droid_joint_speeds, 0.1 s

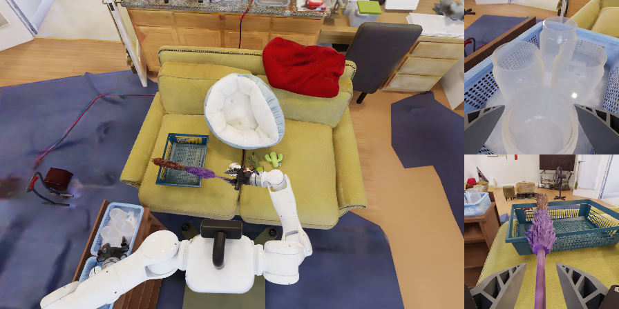R joints -73 -66 70 -84 8 12 65, 460 25 141, 20 91 -37, 98 -21 1, 37. L joints 29 42 55 -113 -80 -40 3, 90 559 91, 71 35 -62, 44 -90 0, 75. Camera -109 -45 1403, 49 3 -87, 6 -100 0

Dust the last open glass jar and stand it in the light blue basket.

[0.00, 0.00, 0.00, 0.00, 0.00, 0.00, 0.00, 0.58, 0.25, 0.22, -0.27, -0.19, -0.05, 0.09, -0.12, 0.13]
